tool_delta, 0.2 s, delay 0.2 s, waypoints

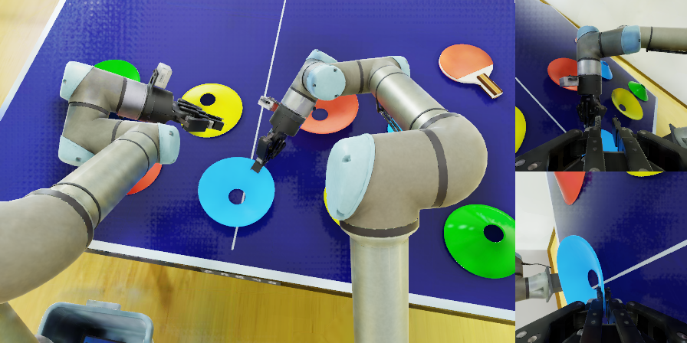R -24 984 534, -53 59 -61, 38 81 45, 5. L -114 813 554, 85 53 3, 33 -49 -81, 18. Camera 1023, -2 88 47, 100 3 0

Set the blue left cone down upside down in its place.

R500498498500498500495 L499500500500500500501
